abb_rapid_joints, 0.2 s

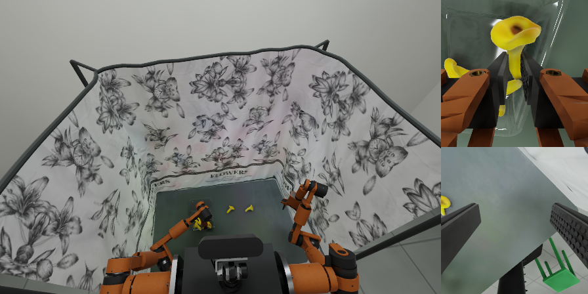R joints 132 -84 -72 -105 -14 147 16, 374 -400 220, -2 1 -100, -71 -71 0, 73. L joints -105 -95 146 -92 -10 105 15, 391 134 26, 0 0 -100, -96 -27 0, 13. Camera -83 17 1347, 67 -1 -74, -5 -100 -2
T_ROB_R: MoveAbsJ [131.9,-84.4,-72.1,-105.3,-13.9,147.1,16.3], vmax, fine, tool0;
T_ROB_R: g_MoveTo 72.6;
T_ROB_L: MoveAbsJ [-104.9,-94.9,146.5,-92.4,-9.9,104.5,15.4], vmax, fine, tool0;
T_ROB_L: g_MoveTo 12.6;

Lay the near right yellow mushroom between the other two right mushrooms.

T_ROB_L: MoveAbsJ [-106.5,-95.8,146.2,-96.1,-11.1,109.7,14.4], vmax, fine, tool0;
T_ROB_L: g_MoveTo 8.1;
